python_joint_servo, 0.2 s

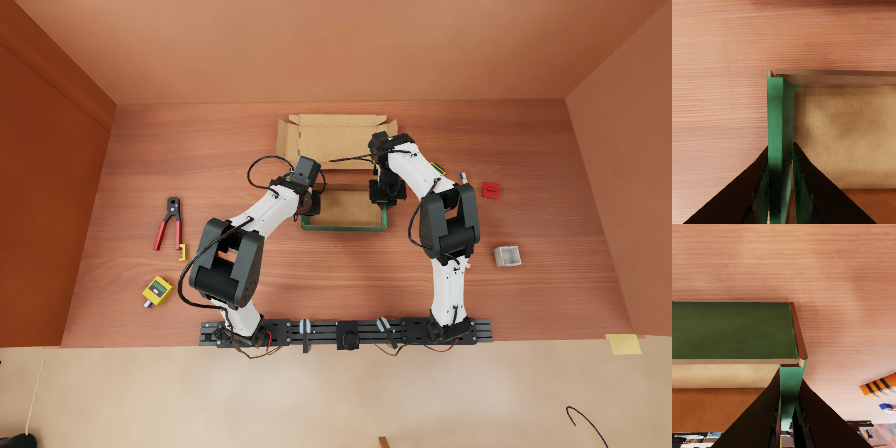R joints 18 131 102 -74 -4 19, 359 -122 28, -24 -1 -97, -3 -100 2, 8. L joints -23 109 67 -35 -3 -19, 360 115 23, 23 -3 -97, -4 -100 3, 18. Camera 39 25 878, 30 0 -95, -1 -100 0
right.servo_j([0.322, 2.280, 1.779, -1.299, -0.063, 0.338])
right.gripper.move(0.008)
left.servo_j([-0.398, 1.903, 1.176, -0.611, -0.054, -0.338])
left.gripper.move(0.018)

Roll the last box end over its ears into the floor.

right.servo_j([0.330, 2.294, 1.770, -1.306, -0.081, 0.296])
right.gripper.move(0.000)
left.servo_j([-0.401, 1.907, 1.160, -0.605, -0.086, -0.353])
left.gripper.move(0.000)
